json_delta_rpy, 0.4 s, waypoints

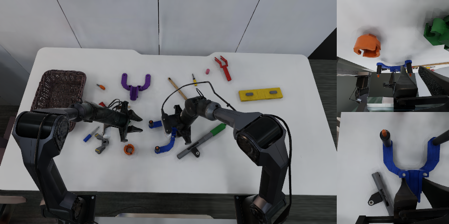R 290 -44 42, -8 24 -97, 97 25 -2, 36. L 310 112 62, 3 -70 -71, 100 4 0, 39. Camera -9 15 903, 41 -3 -91, -1 -100 3

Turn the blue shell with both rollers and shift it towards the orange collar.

{"right": {"position": {"x": 5.4, "y": 3.0, "z": 1.6}, "rotation": {"roll": 1.5, "pitch": -1.0, "yaw": -1.0}, "grip": 0.00}, "left": {"position": {"x": 0.0, "y": -0.1, "z": 0.0}, "grip": 0.40}}
